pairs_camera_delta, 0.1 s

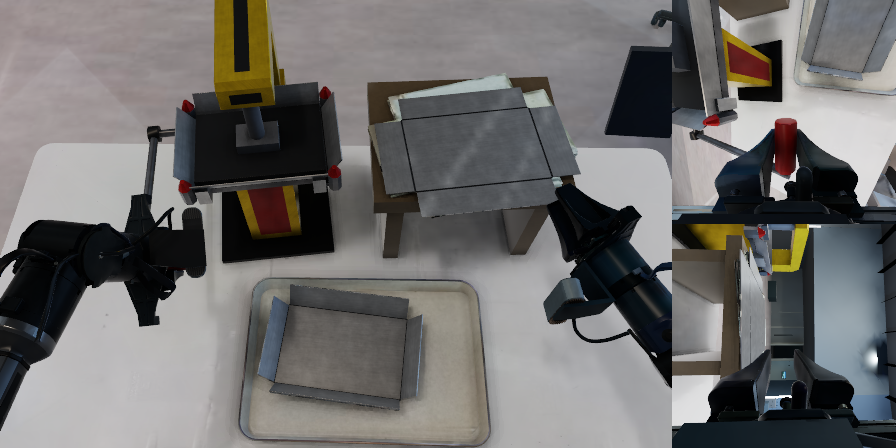R 276 -26 696, -44 -78 45, -2 -50 -87, 28. L -212 49 744, 16 11 98, 10 99 -12, 24. Camera 878, -3 -49 -87

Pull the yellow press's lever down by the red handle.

R: position x=+0 y=+0 z=+0 grip=+1 | L: position x=-5 y=+13 z=+2 rotation rx=-2.8 ry=-0.9 rz=+1.8 grip=-6
